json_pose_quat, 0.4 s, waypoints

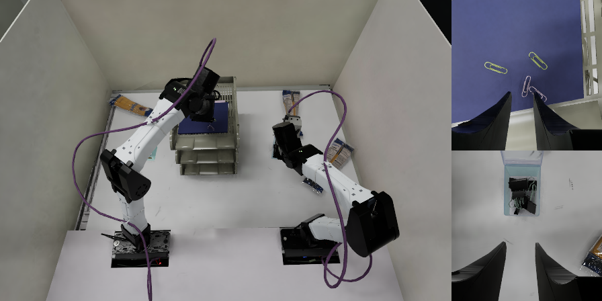R 308 -228 141, 71 -13 -69, -17 -99 1, 29. L 371 59 270, 57 -13 -81, -17 -98 4, 22. Camera -169 -6 968, 50 0 -86, -2 -100 -1
{"right": {"position": [0.308, -0.228, 0.141], "rotation": [0.038, 0.916, -0.078, 0.393], "gripper": 0.029}, "left": {"position": [0.371, 0.059, 0.270], "rotation": [0.043, 0.948, -0.075, 0.306], "gripper": 0.022}}

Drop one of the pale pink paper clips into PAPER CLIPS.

{"right": {"position": [0.309, -0.227, 0.141], "rotation": [0.040, 0.915, -0.082, 0.393]}, "left": {"position": [0.378, 0.055, 0.261], "rotation": [0.034, 0.949, -0.071, 0.307]}}
